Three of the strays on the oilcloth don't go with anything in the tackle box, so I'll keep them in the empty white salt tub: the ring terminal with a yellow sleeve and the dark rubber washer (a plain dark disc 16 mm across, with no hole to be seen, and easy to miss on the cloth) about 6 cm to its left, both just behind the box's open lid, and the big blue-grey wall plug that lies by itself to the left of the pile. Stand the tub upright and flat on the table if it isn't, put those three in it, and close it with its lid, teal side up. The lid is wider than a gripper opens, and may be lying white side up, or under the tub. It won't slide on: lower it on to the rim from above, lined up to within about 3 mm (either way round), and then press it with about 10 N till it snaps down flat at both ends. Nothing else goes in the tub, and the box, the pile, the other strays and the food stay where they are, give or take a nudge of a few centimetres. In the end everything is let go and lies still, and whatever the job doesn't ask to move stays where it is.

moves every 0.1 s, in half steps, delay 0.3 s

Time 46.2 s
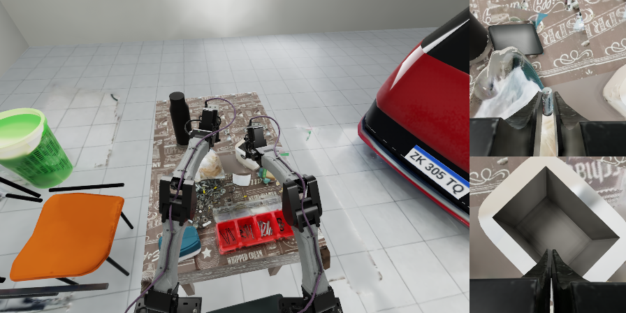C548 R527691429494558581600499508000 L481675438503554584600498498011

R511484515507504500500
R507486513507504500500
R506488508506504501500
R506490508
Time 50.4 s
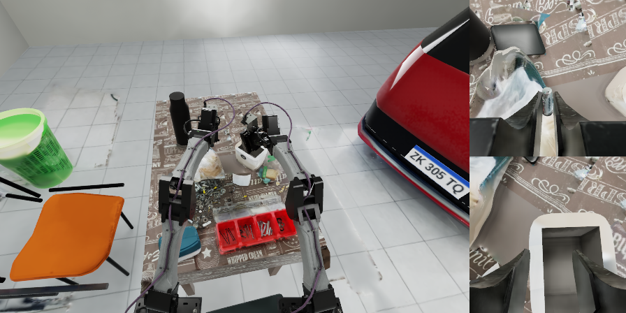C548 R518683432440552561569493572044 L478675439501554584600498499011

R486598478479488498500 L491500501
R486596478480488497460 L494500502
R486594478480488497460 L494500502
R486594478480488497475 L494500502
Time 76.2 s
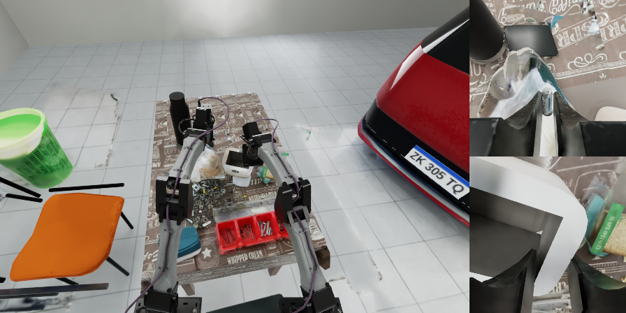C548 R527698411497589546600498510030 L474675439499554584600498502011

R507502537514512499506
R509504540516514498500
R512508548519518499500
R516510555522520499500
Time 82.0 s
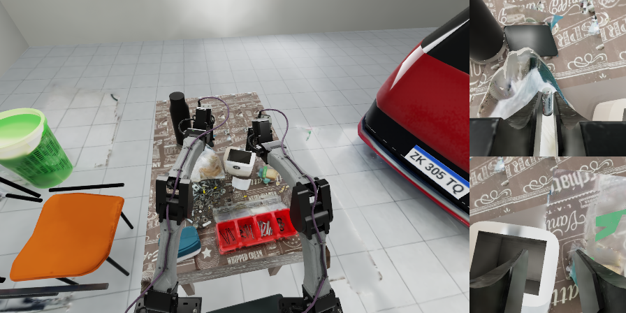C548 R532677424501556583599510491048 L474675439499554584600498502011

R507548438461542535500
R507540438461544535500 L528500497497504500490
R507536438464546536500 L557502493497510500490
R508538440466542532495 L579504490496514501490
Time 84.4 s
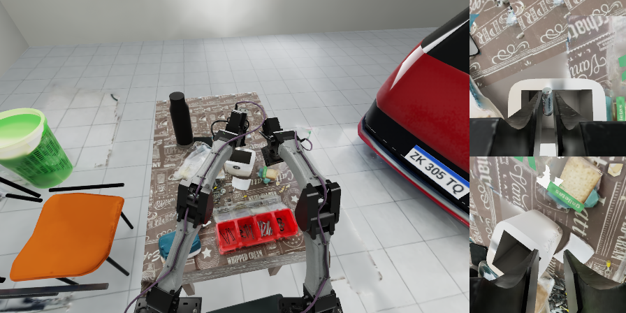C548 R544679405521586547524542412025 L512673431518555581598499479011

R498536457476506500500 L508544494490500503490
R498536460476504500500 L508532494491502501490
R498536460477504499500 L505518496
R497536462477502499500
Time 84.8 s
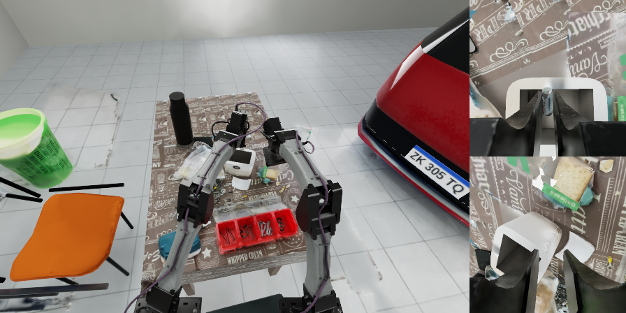C548 R545679403522587544518541410025 L512677431518558580598498479011

R496536468480502500500 L501484502
R498532474484500499500 L500482503
R497528485487500499500 L500486503
R496526491490498500500 L500492500
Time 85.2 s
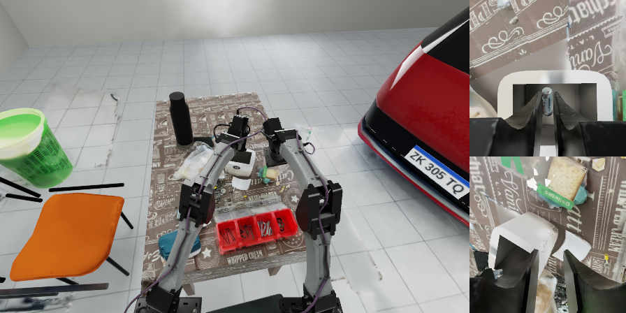C548 R545680400523589540516537408025 L513681430518561577598499479011

R496524495493498500500 L498492501
R494516499 L498496501
R496508501 L498496501
R497506500 L498496501
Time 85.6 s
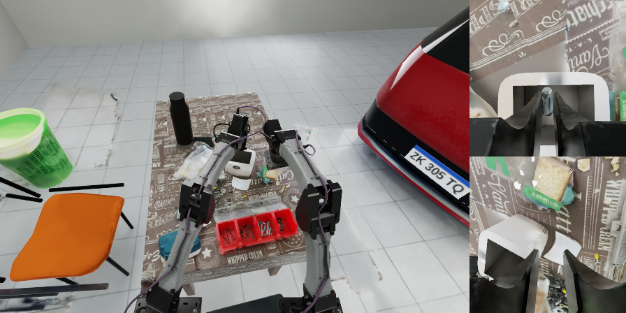C548 R546682398524590535515533407025 L513680431518560578598498479011

R498504501 L498496501
R498504501 L498496501
R498504501 L498496501
R500504500 L498496501
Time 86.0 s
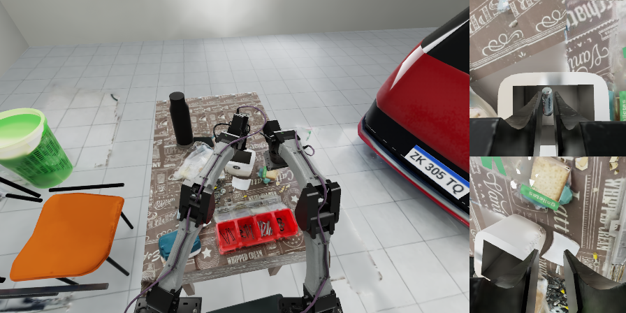C548 R545683398523591535515532406025 L513680431518560578598498479011

R499504498 L498496501
R499504498 L498496501
L500496500
L498496501
hold
L498518504498500501490
L499542506495502504490
L500562507491502504490
L500584507487502507490
L501600504483502507490
L498610497481502509490
L495600494481502509490
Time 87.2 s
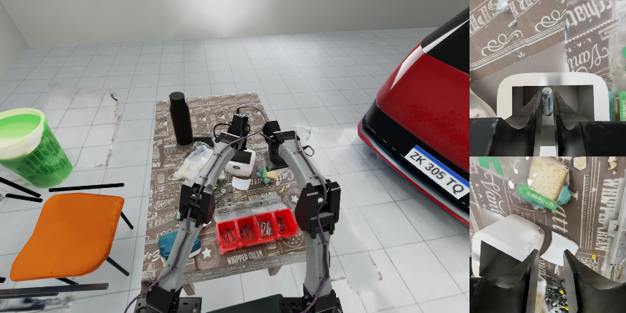C548 R545683398523591534515532406025 L514682431519560578598498478011

L494590492483502507490
L495584494486500508490
L495588494484500509490
L494592495484500509490
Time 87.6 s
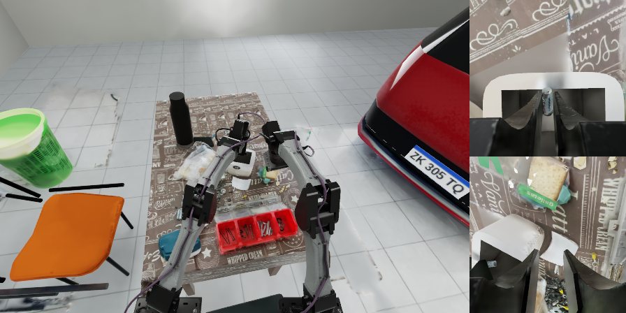C548 R545683398523591534515532406025 L514691431518565574598499478011

L494594492483500507490
L491594487481500509490
L492594486480500510490
L492594486480502510514
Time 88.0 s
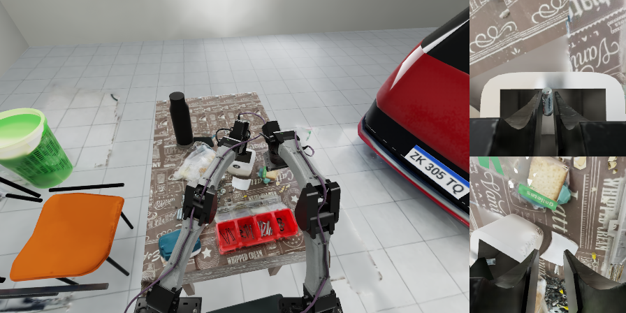C548 R545683398523591534515532406025 L514691432518564575598498478011

L492594486480500510509
L490594483480500510507
L491574484484500509500
L493544487489502505500
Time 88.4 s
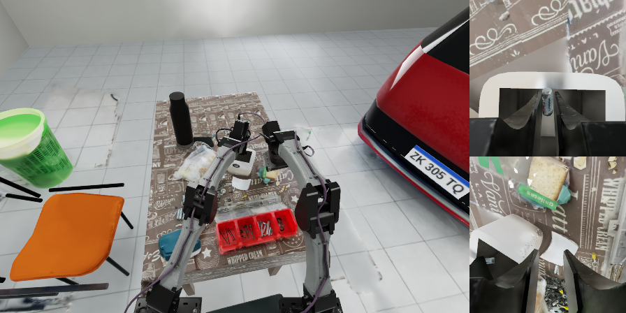C548 R545683398523591535515532406025 L514694433518565574598499478021

L495518496
L497506500
hold
L498496501
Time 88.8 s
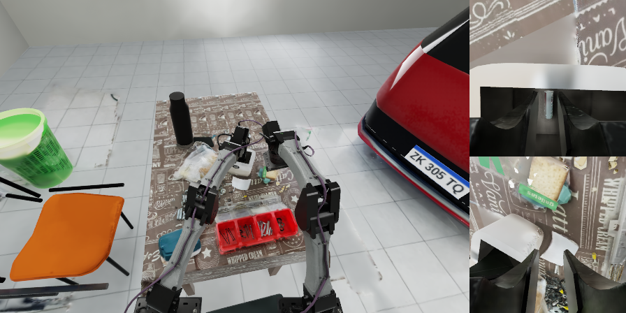C548 R545683398523591535516532406025 L513703430516571569598500478020

L500466503506500498500
L499440506510500497500
L499410506515500494500
L499382506520500493500
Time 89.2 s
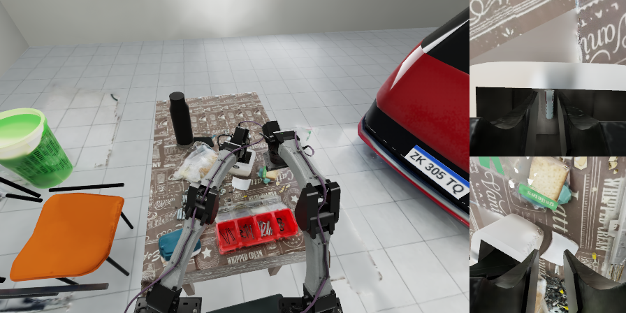C548 R545683398523591535516532406025 L513704430516571569597501477020

L501366504523500491500
L497346492523498491500
L494336477523498491500
L497358485523498491500
L495380469515498494500
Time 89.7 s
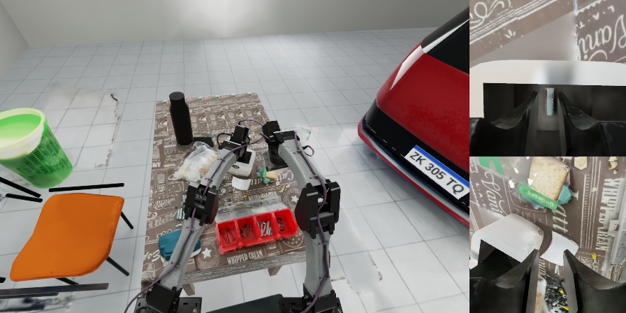C548 R545683398523591535516532406025 L513699429516570569597501477020

L490406453508498497500
L486430436500498500500
R484508492496496498500 L465434441497498500500
R467518482490492497500 L450434448499498498500
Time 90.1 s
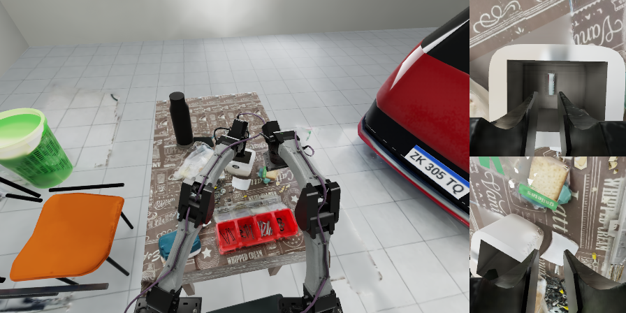C548 R545683398523591535516532406025 L510689423516571569597501477020

R461520477489490495500 L444440457498498497500
R451526466485486493500 L427450464494496499500
R449524460483486493500 L418458476494496499500
R447526454479484491500 L411468473491498501500
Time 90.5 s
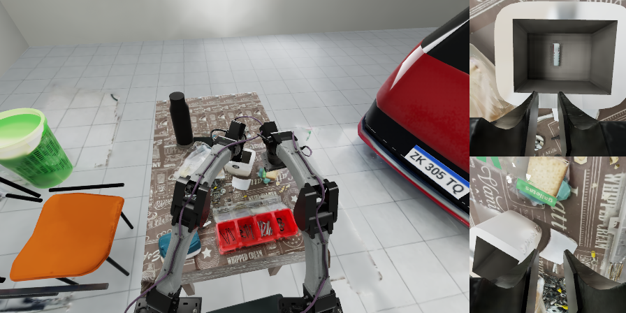C548 R541686397522591534519530406025 L505688414514576564597501477020

R463518463483488493500 L437466474
R468514466484490492500 L438464473494502499504
R471512467485490493500 L437462471494502499500
R464518464483488493500 L426464467492502499500
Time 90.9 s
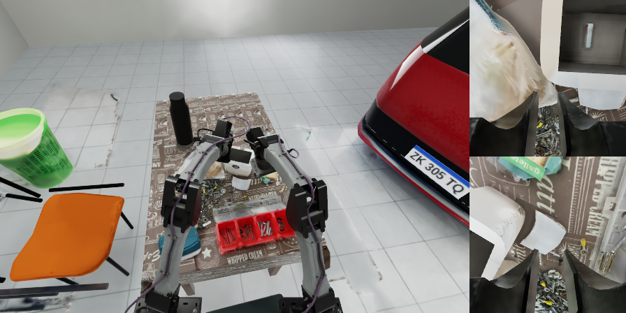C548 R530692392522593528528522407025 L491690413510581558598501481020

R474514467485490493500 L440460472
R479520471488492494500 L435462468494500499500
R487526475489496495500 L436464463493502500500
R488538477489496495500 L428466458491502501500
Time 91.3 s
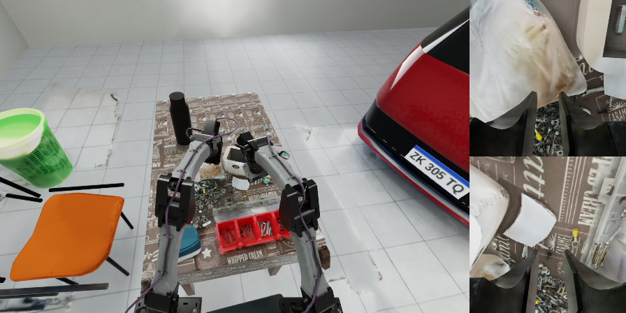C548 R524697389523594524535515407025 L480692411509584553598500482023

R492538479489498495500 L443466462492502503500
R493534483492498496500 L435474455490500500505
R496522491 L436476450489500495505
R497518492 L432478443488500494500
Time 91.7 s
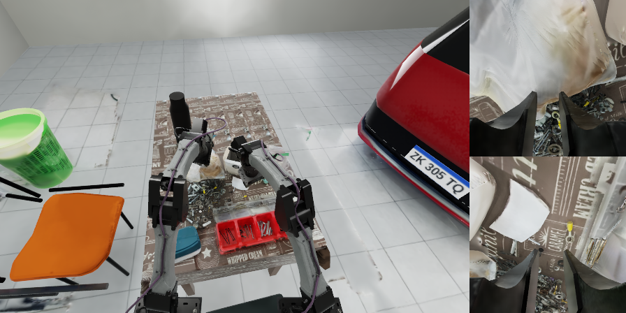C548 R521701386524595521538511408025 L469692408508587548598500483023

R498514494 L449468453493500493500
R499506496 L450462452495500494500
L453462445494502492500
R500496497 L446464436490502490500
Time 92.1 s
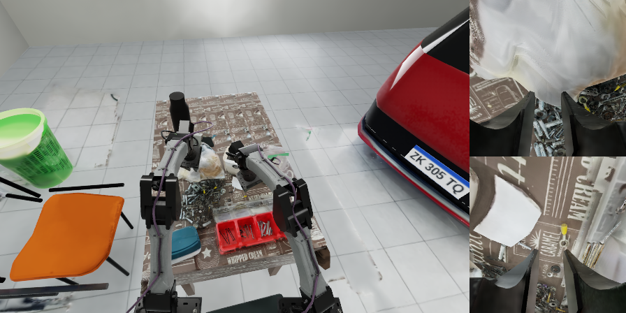C548 R521705385525595520539509408025 L457696403509591540599497485027

R502496496 L460462448494502492500
R502496496 L454466444493500493505
R502496496 L454470437491500491505
R502496496 L448472429487502489500
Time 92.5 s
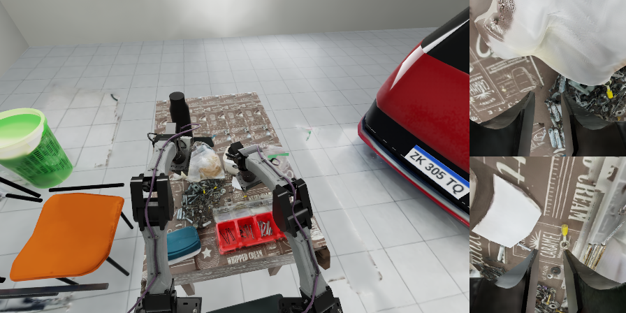C548 R520705385524595520539509408025 L448696397511593536599493487027

R502496496 L462468441491502491500
R502496496 L460468435493500490500
R502496496 L465472429492500489500
R502498496 L460474418489500485500
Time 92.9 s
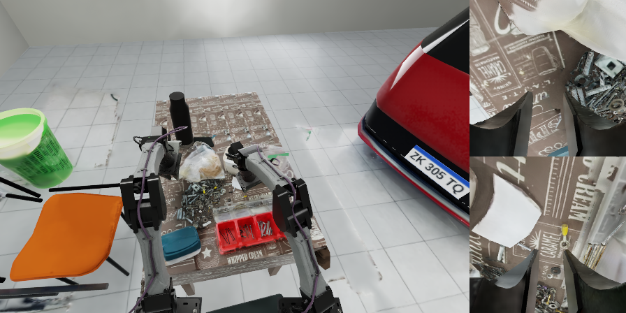C548 R520705385524595520539510408025 L438698391514594530599489490031

R502496496 L473468436493500487500
R502496499 L472468431494498485505
L478470422496498481505
L475472412494496477500
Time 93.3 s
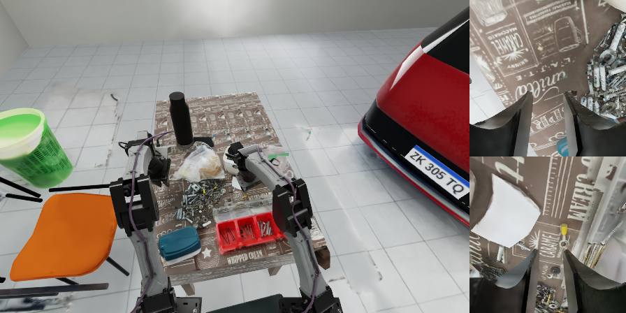C548 R520705384525595520538509408025 L429700383518595525598484493031

R500496503 L485468429497498482500
R500496503 L483466429497498482500
R500496503 L490470421496498481500
R500496503 L487472408494496475500
